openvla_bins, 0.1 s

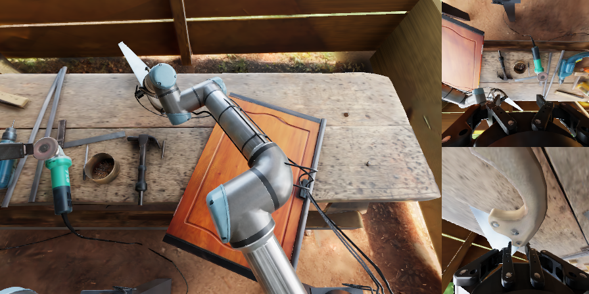R -314 -247 933, -46 -10 88, -71 63 -30, 35. L -421 4 435, 2 -6 100, -100 2 2, 88. Camera 814, 0 -44 -90

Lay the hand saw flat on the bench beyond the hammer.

128 128 128 128 128 128 0 128 128 128 128 128 128 255
